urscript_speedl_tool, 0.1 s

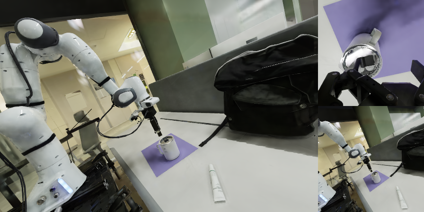R -111 283 680, 7 100 -1, -11 2 99, 88. Camera 419, -8 19 98, 92 38 0

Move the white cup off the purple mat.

speedl(in_tool([0.045, -0.014, -0.004, 0.09, -0.23, 0.61]), a=5)
rq_move(1)
